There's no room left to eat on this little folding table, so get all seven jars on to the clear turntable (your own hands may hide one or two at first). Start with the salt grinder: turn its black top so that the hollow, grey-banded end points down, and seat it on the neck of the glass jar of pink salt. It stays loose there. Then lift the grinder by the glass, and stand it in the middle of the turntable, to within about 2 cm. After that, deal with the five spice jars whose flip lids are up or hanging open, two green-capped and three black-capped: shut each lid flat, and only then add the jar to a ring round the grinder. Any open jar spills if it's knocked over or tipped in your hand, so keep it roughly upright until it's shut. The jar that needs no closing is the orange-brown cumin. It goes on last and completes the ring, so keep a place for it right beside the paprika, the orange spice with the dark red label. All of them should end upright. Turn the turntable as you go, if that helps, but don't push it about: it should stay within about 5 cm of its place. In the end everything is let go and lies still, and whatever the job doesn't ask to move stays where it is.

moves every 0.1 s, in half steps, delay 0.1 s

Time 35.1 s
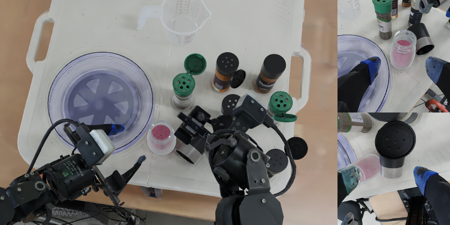C573 R518705302487590541577535446068e529662228 L485704300574539554559499419060e412647249

R495514505496506503500
R497514505
R501508504
R503502504
R503500504
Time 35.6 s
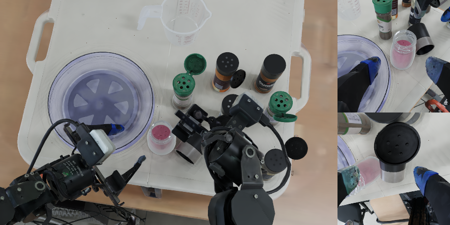C573 R516707303487591540576535445068e525662229 L485704300574539554559499419060e412647249

hold
hold
hold
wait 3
R499524508
R499546516498502500500
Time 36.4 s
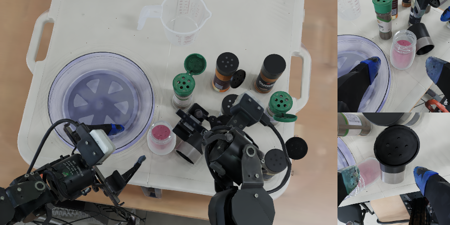C573 R517709304488590541576535445068e525662231 L485704300574539554559499419060e412647249

R494556515
R495552517
R494544515
R496538513
R497520507500500502460e508500513
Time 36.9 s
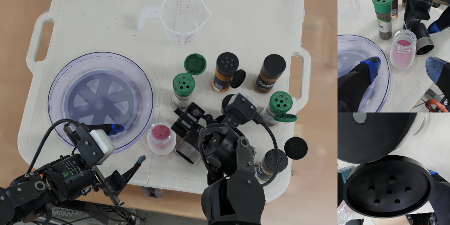C573 R516721308488591540575534443068e523662235 L485704300574539554559499419060e412647249

R498506502500500502460e511500504
R500502498498498498460
R499502496498500498460
R500502498500500500460
R499502496500500500460
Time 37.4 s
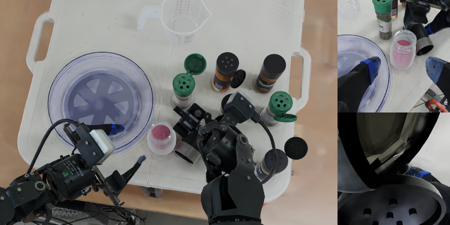C573 R516722309487591540574536443054e523662236 L485704300574539554559499419060e412647249

R501494494
R502486490
R508482470
R513482455
R518472445505498495490
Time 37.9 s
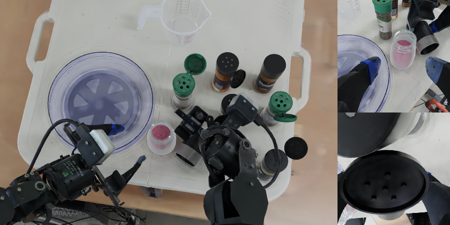C573 R516719306487590541574536443054e524662232 L485704300574539554559499419060e412647249

R520462444511496494490e525494425
R516446459521492491490e522488424
R514436472528490487490
R509432482534490485490
R510438484534490485490
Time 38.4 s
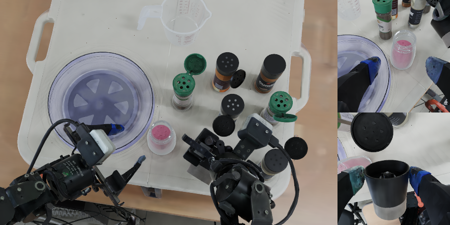C573 R522704297493581558581539455054e529660215 L485704300574539554559499419060e412647249

R508448487532488487490
R510456488532490485490
R513466490532490485490
R511474494532490485490
R515482496532492485490
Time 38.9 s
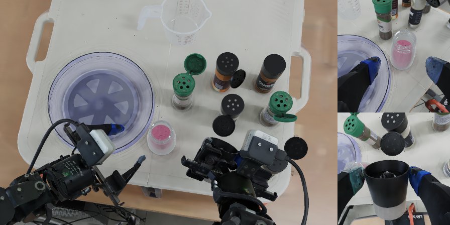C573 R523694296495563578588539474054e531655204 L485704300574539554559499419060e412647249

R514486498532492485490
R515490496530492485490
R514488498530490485490
R516488498532490483490
R516488498532490483490
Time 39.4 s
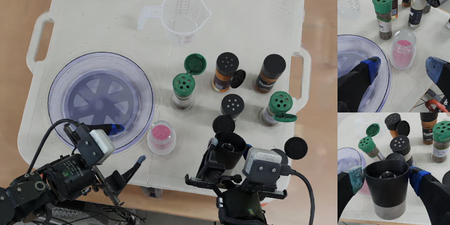C573 R526688297494533594595531495054e534651199 L485704300574539554559499419060e412647249

R514490498530492485490
R514488500532492485490
R514486502532490485490
R515484504532490485490
R513482506534490485490
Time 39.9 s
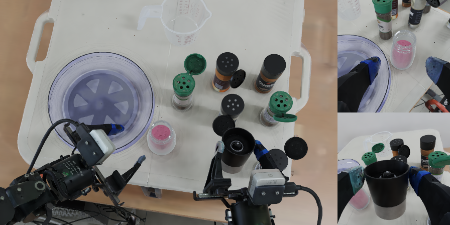C573 R529684296490509599598520508054e537651200 L485704300574539554559499419060e412647249

R513482506534490485490
R511482504534490485490
R509484505534490485490
R505492505519494491490
R503498506
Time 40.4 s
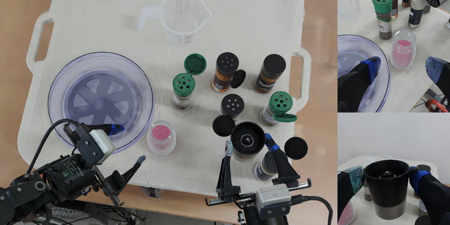C573 R532680297482483597598503519054e540654205 L485704300574539554559499419060e412647249

R498496502
R498496500
R498496500
R498496500
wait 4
L520510511
L542518524
L551518530
L547520527
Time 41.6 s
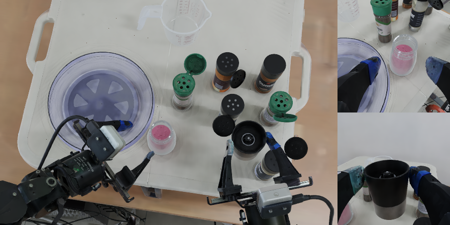C573 R532680297481482597598502519054e540654206 L491706304574539555560499420060e417651250

L538522522
L534518521
L518512511500500502460
L505506503500500502460
L500504498498502502460
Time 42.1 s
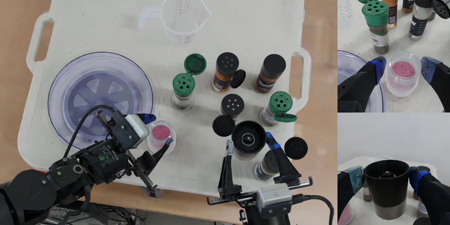C573 R532680297481482597598502519054e540654206 L498709308574538555560499420043e424655254

L498504498498500502461
L498504500498500500461
L500504498498502500461
L498498498
L498494498
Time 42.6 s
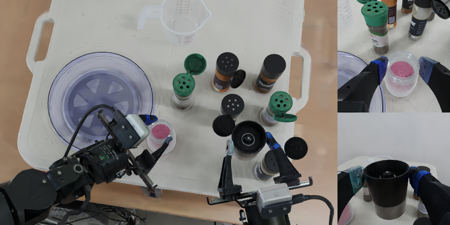C573 R532680297481482597598502519054e540654206 L498709308574539554559499420040e425655254

L515494490
L531494481
L538496474
L545496467
L544496469
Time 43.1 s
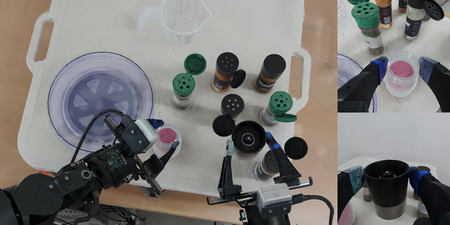C573 R532680297481482597598502519054e540654206 L502709305573540555560500420040e426656253

L544496471
L527500480
L513504490
L504504499
L502504500
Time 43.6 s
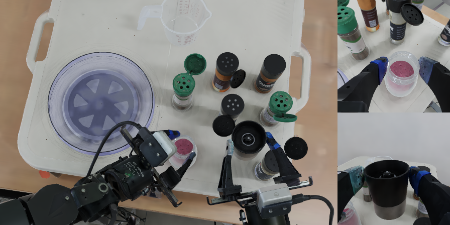C573 R532680297481482597598502519054e540654206 L508709301574539554560499420040e430658252

L500504498500500500521
L500504498500500500521
L500504498500500500518
hold
hold
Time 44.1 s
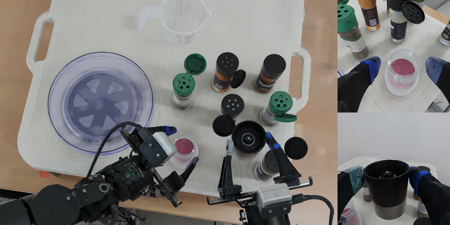C573 R532680297481482597598502519054e540654206 L508710301574539555560499420060e429658251

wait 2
R470496503500490502490 L482488487
R440490505501480504490 L459478472
R438490506501480506490 L457480472
R440490507501482506490 L448484490500502500500
R433492509501478504490 L436484506502504498500
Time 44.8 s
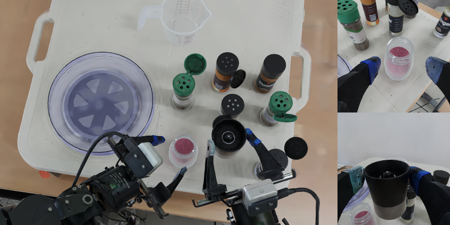C573 R521679298469481593595504532054e540655208 L501707295576539552558498418060e422654249

R436492508503480506490 L433488513502504500500
R457508507503486504490 L442496515502504500500
R470522505500492502490 L452494518504504497500e477484496
R478528503498494502490 L455498521502504498500e483486497
R481522505500494502490 L458502519
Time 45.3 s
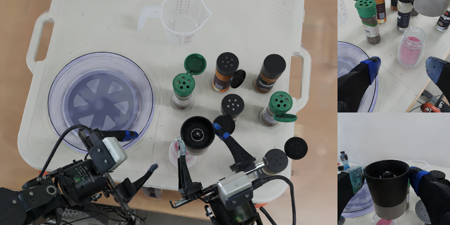C573 R510681299459479589590506543054e538657212 L489705297579536549553498415060e414649249

R485518504 L466502515502500502500
R486514504500496502490 L474498514502502500500
R490508504 L482498513
R496510503 L488498512
R498512500 L495494509
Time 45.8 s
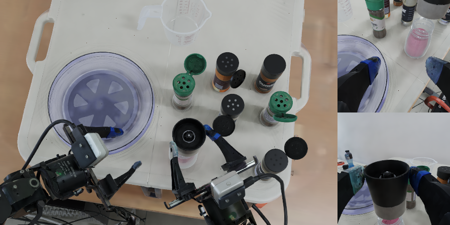C573 R508684300456478587588507546054e537659215 L484706298580537547551498414060e412648249

R498516500 L497496509
R498516502 L495496509
R498514502 L497496509
R498508502 L499496506
R498504502 L499498504
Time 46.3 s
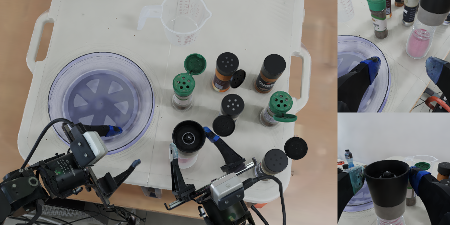C573 R508687299456478587588507546054e537659217 L483706299580536548552499414060e412647249

hold
hold
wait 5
R494502503
R491504506498500502490
R493506505
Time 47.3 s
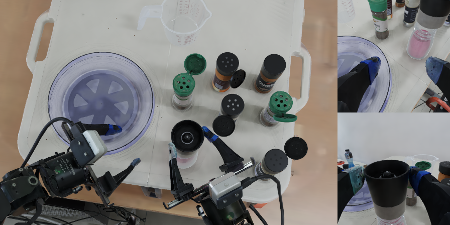C573 R507688300456478587588508546054e536660218 L483706299580536548552499415060e412647249

R498508502
R502506500
hold
hold
hold
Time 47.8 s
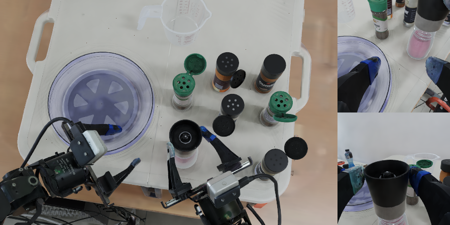C573 R506689300457478587588508546054e535660219 L483706300580536548552499415060e412647249

R500500502
R500502502
R500504500
R500506500
R500508500
R500508502
R500508500
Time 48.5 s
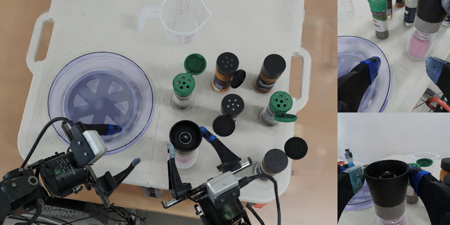C573 R506690300457478587588508546054e535660220 L483706300580536548552499415060e412647249

R500506500
R500506500
R500506502
R500504502500500500515
R500500502500500500515
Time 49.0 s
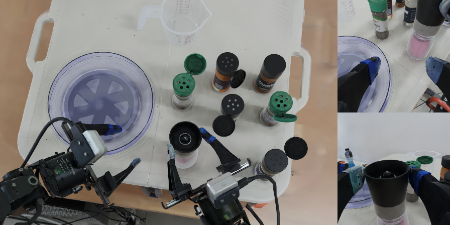C573 R507691300457478587588508546055e535661221 L483706300580536548552499415060e412647249

R500500500500500500513
hold
hold
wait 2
R511494478
R522486458
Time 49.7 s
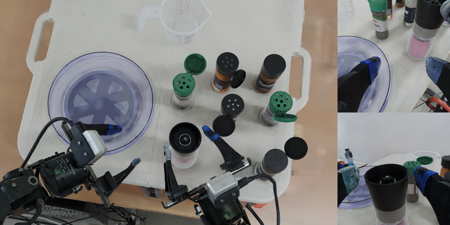C573 R506691300456478587588508546068e535660220 L483706300580536548552499415060e413648249

R526486449 L527510490498488502518
R529488451 L552520482497476505518
R522490462 L564520470494478501510
R543486475489502494500 L561520466494482501500
R565478486482502489500 L558524471495478505500
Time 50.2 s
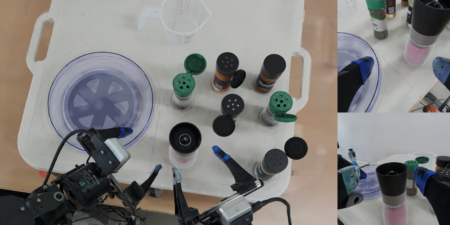C573 R512687290455481588588509547068e541655210 L491709298569539561566500425077e419653245

R573472487482502487500 L558524471493478505500
R569476485482500487500 L539516476494490501500
R565478486482500487500 L512506488
R559482489484500486500 L497506494
R541486490489500492500 L499504494
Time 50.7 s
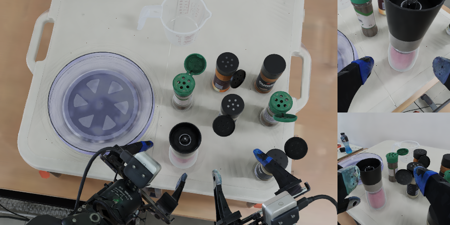C573 R528681288455500589589506545068e552646202 L499712294563542566573498431077e427658242

R529506491491500493500 L501502494
R521520495493500495500 L501502496
R520524497493500497500
R518520499495500497500
R514514500
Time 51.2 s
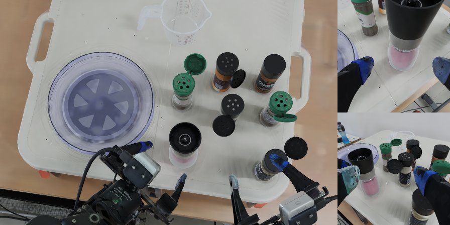C573 R533684287455506589589506545068e555643201 L499712294563542566573499431077e427657241

R512512498497500496500
R510514498
R510512500498500498500
R510514498496500499500
R506506499
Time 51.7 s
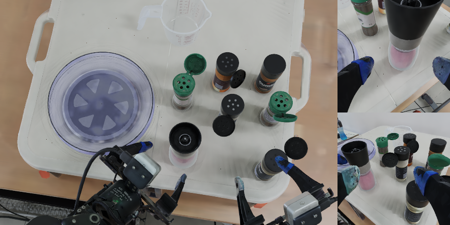C573 R536688286456509589590506544068e555643203 L499712294563542565573499431077e427658241

R504502499
hold
hold
L512518510
L525534520
L521522519
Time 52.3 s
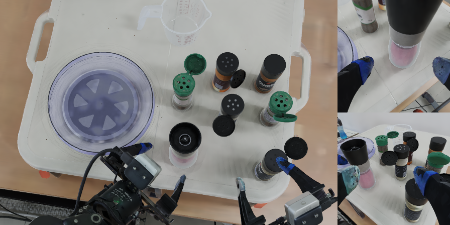C573 R536688286455510589589506544068e555643203 L500715294562543565573499431077e429658242

L519518519
L521520521
L519518519
L517510520
L513510516
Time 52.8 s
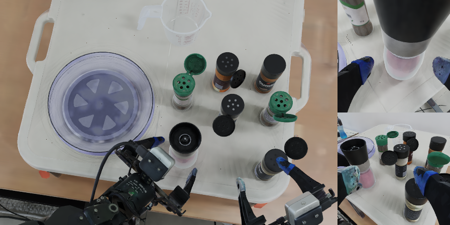C573 R536688286455510589589506544068e555643203 L505721299562543565572500431077e437661245

L515506518
L510504515
L506500509500498498460
L503498506500498498460
L503496506500498498460
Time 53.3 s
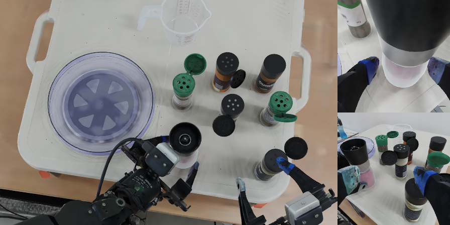C573 R536688286455510589589506544068e555643203 L507722300563543565572500431055e440661247

L501496506500500498460
L503496504500500498460
L501496506500498498460
L501492504
L501488504
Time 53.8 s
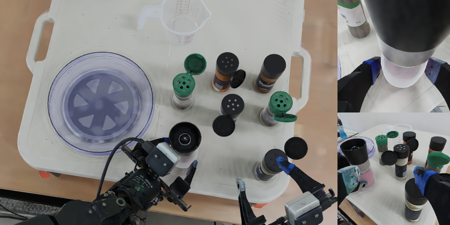C573 R536688286455510589589506544068e555643203 L507722300562543565572499431055e440661247

L502482502
L503474504
L505478503
L505486503
L504492501
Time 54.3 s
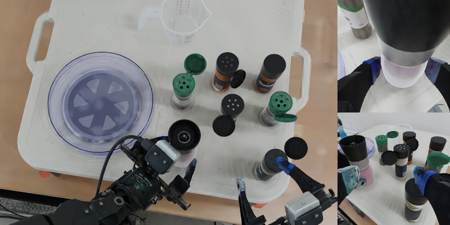C573 R536688286455510589589506544068e555643203 L506720300562545565573499432055e438661247

L504492501
L504492501
L504492501
L505492503
L502494502
L502496502
hold
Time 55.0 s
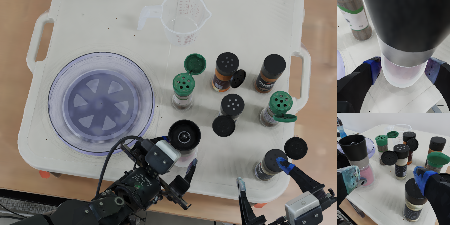C573 R536688286455510589589506544068e555643203 L507719301562544565573499431055e437661247

hold
hold
L489464508500496500490
L478428514500492500490
L462428528504484497490
L449452534502478500490
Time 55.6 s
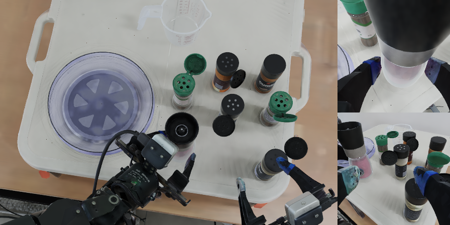C573 R536688286455510589589506544068e555643203 L503709303559542569576499436055e433660246

L450476528498480502490
L448482528500480500490
L441484536500476500490
L444486533500478502490
L444484533500478502490
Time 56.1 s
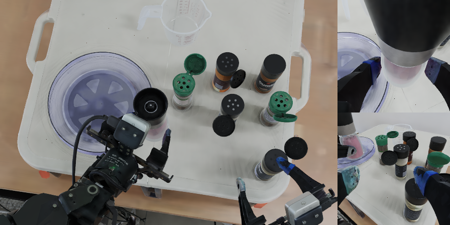C573 R536688286455510589589506544068e555643203 L490704311544543579588498452055e427658243

L439486534500476500490e495498481
L444486533500478500490e501500480
L440488534498476502490
L443484535500476500490
L446484533500478500490
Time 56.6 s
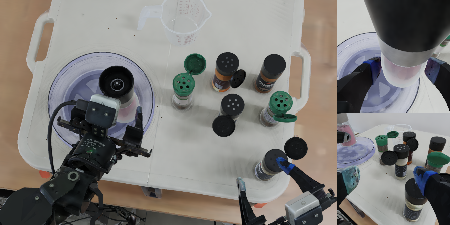C573 R536688286455510589589506544068e555643203 L478701318529544585595498469055e426657241

L448510530500480502490
L448532530500480502490e527512492
L453534526498482502490e529512491
L478538512500490502490
L492542503
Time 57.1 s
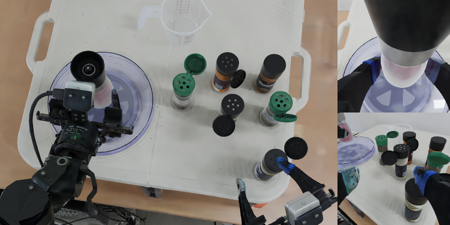C573 R536688286455510589589506544068e555643203 L466705325514542589599498485055e430659240

L496544501
L494534503
L497526505
L496522503
L496518503
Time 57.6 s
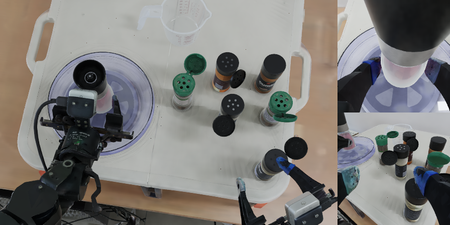C573 R536688286455510589589506544068e555643203 L466714325514543589599499485055e434660242

L497516505
L499510504
L499510504
L498512502
L496512503
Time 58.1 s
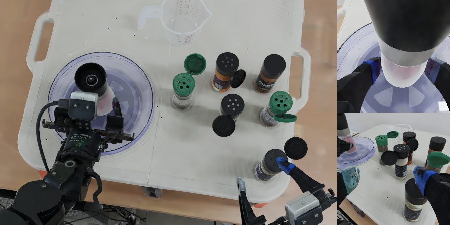C573 R536688286455510589589506544068e555643203 L466717325514543589599499485055e435660243

L496506503
L499500504
hold
hold
L496500503
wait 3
R514500474500504498492 L500502500
R528500449498510498492 L500506500
